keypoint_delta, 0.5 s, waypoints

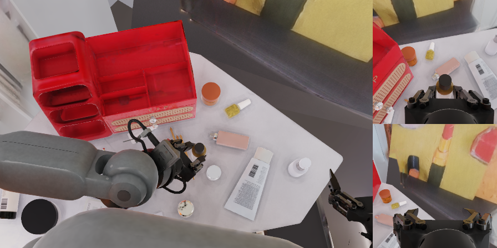R 333 867 139, -6 56 82, 100 -2 8, 89. L 28 979 199, 45 82 36, 64 -1 -77, 33. Camera 1107, 0 97 26, 100 0 0

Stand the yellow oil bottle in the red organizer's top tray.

L461365593485499527497498500
